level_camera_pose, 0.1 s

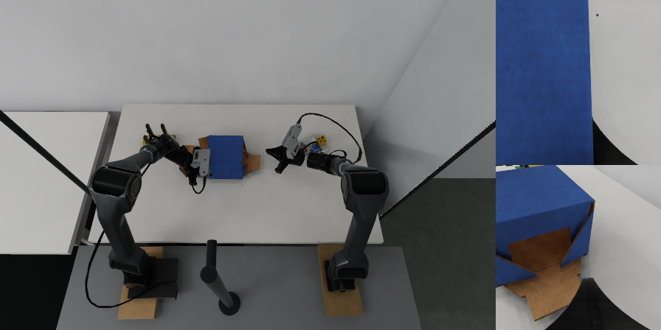R 82 920 556, -80 41 44, 46 -5 89, 0. L -145 963 490, 53 85 -2, -2 -1 -100, 2. Camera 1014, 0 88 48, 100 0 0
R521730389420541544546495589000 L464741373553585498498499400002

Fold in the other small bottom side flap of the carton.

R526728389420545540544500590000 L464732374554584500498502400000
